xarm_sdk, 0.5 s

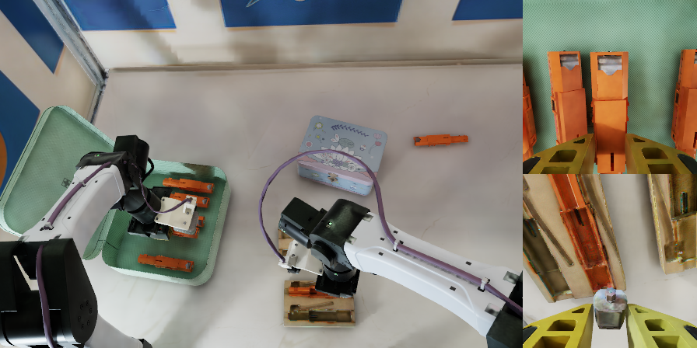R 186 -59 75, -5 -8 -100, 97 -23 -3, 19. L 290 296 55, -4 -19 -98, -99 13 2, 18. Camera 11 7 856, 45 11 -89, 5 -99 -10
right.set_servo_cartesian([186.1, -58.6, 74.6, -178.1, 5.0, 76.9])
right.set_gripper_position(174)
left.set_servo_cartesian([289.6, 296.2, 55.2, 179.0, -10.9, -97.5])
left.set_gripper_position(163)

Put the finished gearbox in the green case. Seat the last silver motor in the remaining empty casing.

right.set_servo_cartesian([175.5, -60.4, 49.0, -178.6, 5.5, 91.8])
right.set_gripper_position(120)
left.set_servo_cartesian([289.6, 296.1, 55.2, 179.0, -11.0, -97.6])
left.set_gripper_position(40)
